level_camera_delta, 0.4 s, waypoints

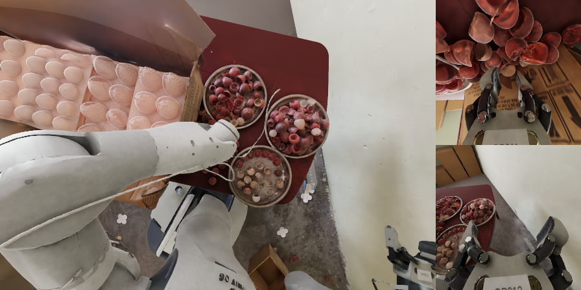R 501 407 -237, 28 29 91, 95 2 -30, 126. L -81 653 15, -33 94 8, -64 -16 -75, 33. Camera 704, 0 100 -4, 100 0 0

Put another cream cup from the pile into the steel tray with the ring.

L495512503500500500499
